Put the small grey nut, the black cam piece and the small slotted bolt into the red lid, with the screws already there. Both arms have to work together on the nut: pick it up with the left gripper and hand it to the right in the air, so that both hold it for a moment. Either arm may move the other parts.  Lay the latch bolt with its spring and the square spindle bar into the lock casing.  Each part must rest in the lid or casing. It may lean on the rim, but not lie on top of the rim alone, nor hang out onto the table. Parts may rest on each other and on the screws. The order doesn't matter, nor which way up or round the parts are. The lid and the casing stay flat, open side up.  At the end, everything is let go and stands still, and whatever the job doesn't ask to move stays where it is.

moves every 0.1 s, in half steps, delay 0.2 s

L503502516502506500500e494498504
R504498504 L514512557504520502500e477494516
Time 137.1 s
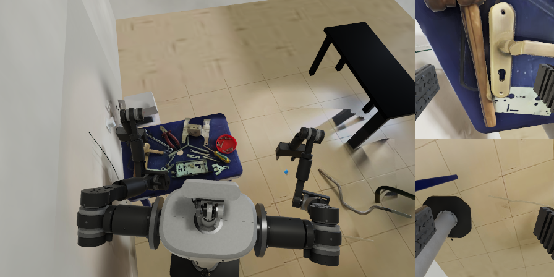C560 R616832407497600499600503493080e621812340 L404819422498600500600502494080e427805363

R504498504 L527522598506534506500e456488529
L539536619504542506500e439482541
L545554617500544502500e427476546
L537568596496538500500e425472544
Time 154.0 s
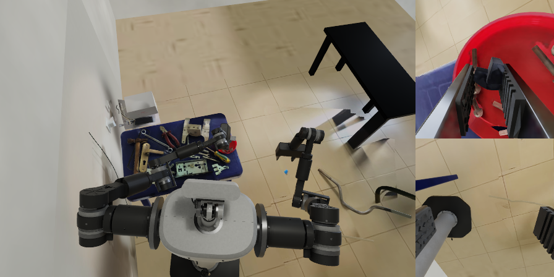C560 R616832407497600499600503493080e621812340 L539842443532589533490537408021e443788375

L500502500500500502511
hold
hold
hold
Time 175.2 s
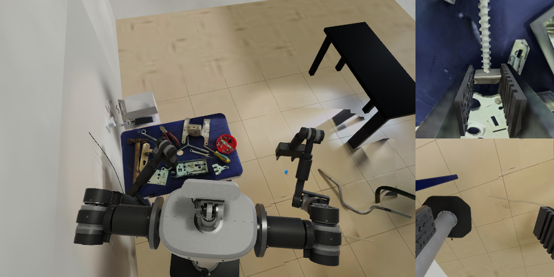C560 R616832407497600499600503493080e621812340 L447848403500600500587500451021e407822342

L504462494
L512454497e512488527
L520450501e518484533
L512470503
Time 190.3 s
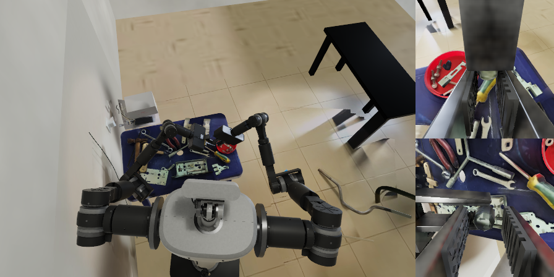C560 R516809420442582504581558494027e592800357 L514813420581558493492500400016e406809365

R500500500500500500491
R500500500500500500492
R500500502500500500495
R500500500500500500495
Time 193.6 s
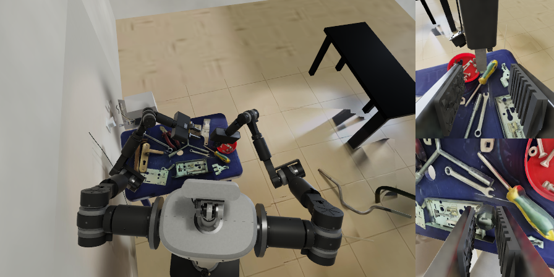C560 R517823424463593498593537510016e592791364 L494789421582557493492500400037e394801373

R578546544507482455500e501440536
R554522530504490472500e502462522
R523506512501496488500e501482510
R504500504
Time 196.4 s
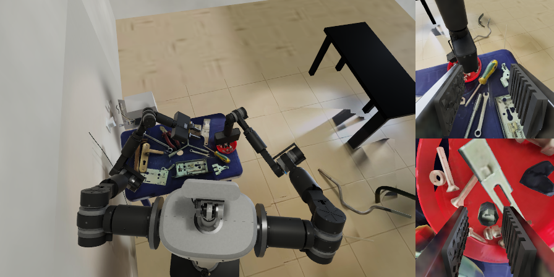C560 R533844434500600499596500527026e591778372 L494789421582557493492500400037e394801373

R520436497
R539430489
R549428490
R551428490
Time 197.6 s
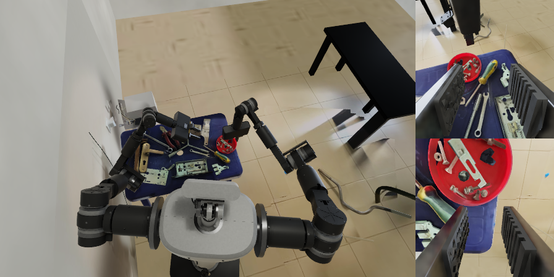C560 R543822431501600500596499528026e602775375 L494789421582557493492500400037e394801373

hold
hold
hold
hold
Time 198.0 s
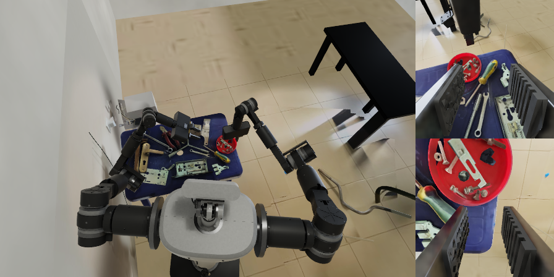C560 R543822431501600500596499528026e602775375 L494789421582557493492500400037e394801373

hold
hold
hold
hold
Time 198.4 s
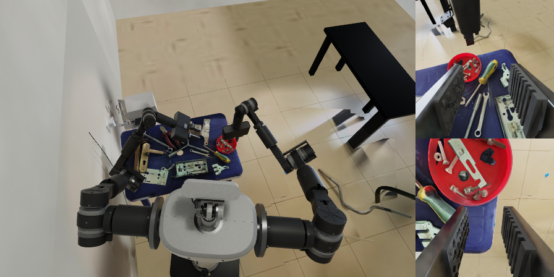C560 R543822431501600500596499528026e602775375 L494789421582557493492500400037e394801373

done
